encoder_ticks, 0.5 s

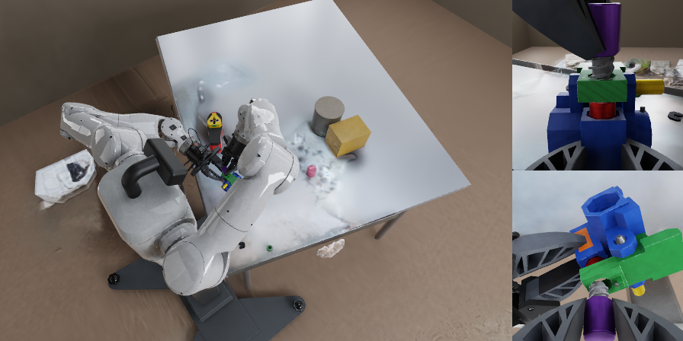R joints 33 -97 -43 -82 -117 34 -67, 258 96 196, -47 6 -88, -10 -100 -2, 19. L joints -48 25 87 -119 -38 -16 -44, 253 112 119, 26 -93 -25, -97 -26 -4, 25. Camera -6 -449 1199, 30 41 -86, 81 -59 0
2424,943,1555,1112,713,2439,1284,19,1507,2330,3033,699,1613,1864,1550,25

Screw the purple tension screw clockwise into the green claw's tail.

2414,938,1550,1116,707,2439,1292,0,1507,2330,3033,699,1613,1864,1550,0
